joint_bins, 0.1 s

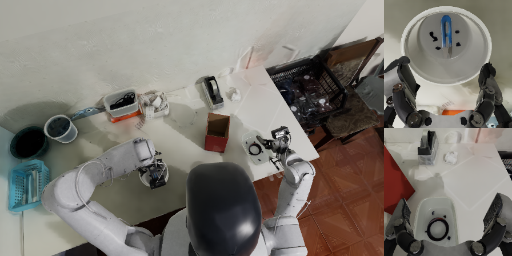R joints -87 -76 122 -127 -50 -28 60, 455 -352 188, 93 24 -28, 26 -97 1, 120. L joints 125 54 -117 -114 102 -41 34, 338 231 102, -9 -2 -100, -27 96 0, 98. Camera 42 48 1188, 42 -3 -91, -9 -100 -1

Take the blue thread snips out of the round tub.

128 128 128 128 128 128 128 255 139 129 127 129 125 130 115 119
